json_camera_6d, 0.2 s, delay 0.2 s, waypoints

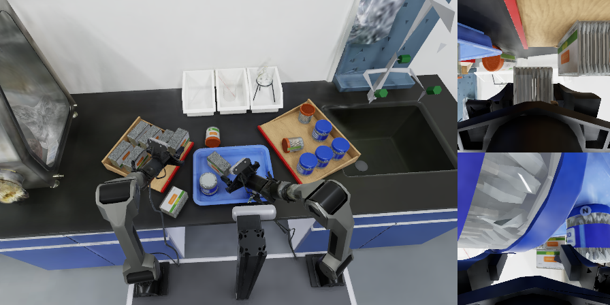R 12 76 1089, -60 -23 76, -71 60 -37, 72. L -222 -22 1133, 40 -54 74, -91 -36 23, 45. Camera 1032, -1 -55 -83
{"right": {"position": [0.012, 0.076, 1.089], "rotation": [0.371, 0.765, 0.526, -0.708, 0.600, -0.373], "gripper": 0.072}, "left": {"position": [-0.222, -0.022, 1.133], "rotation": [-0.141, 0.765, 0.628, -0.906, -0.355, 0.230], "gripper": 0.045}}

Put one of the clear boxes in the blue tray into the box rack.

{"right": {"position": [0.013, 0.076, 1.089], "rotation": [0.373, 0.764, 0.526, -0.709, 0.601, -0.369], "gripper": 0.072}, "left": {"position": [-0.222, -0.018, 1.134], "rotation": [-0.131, 0.769, 0.626, -0.906, -0.349, 0.240], "gripper": 0.028}}
